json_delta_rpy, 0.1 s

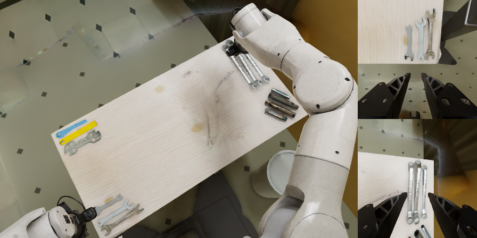R 513 -543 118, 22 -27 -94, 0 -96 28, 49. L 279 234 87, 0 0 -100, -100 1 0, 26. Camera 158 -44 972, 28 -17 -95, -53 -85 0

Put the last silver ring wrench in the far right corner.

{"right": {"position": {"x": 0.2, "y": 0.5, "z": 1.8}, "grip": 0.60}}
